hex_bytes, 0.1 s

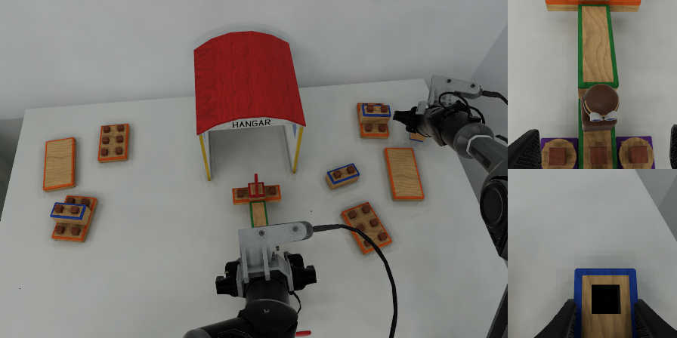R 380 726 549, 18 78 60, 96 0 -28, 31. L 18 640 198, 0 79 62, 99 -8 10, 70. Camera 772, 0 86 51, 100 0 0

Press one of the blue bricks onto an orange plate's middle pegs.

7BA7D97998187CE833FFF8597F78237847F57C9207
